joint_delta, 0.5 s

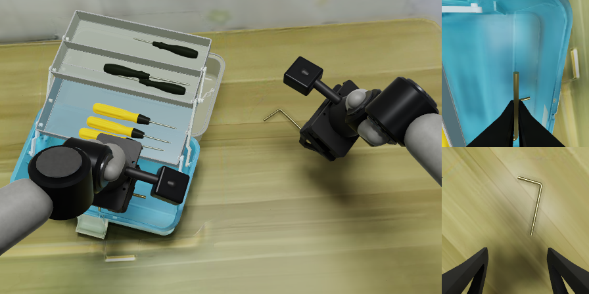R joints -44 33 -51 -77 27 47 -32, 537 -155 85, 23 31 -92, 77 -64 -3, 55. L joints -51 43 -70 -96 -18 27 -64, 448 152 86, 1 -1 -100, -96 29 -1, 4. Camera 183 11 879, 38 -2 -92, -4 -100 0

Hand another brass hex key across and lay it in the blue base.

R529441540551518558597501 L537463501562472485518496
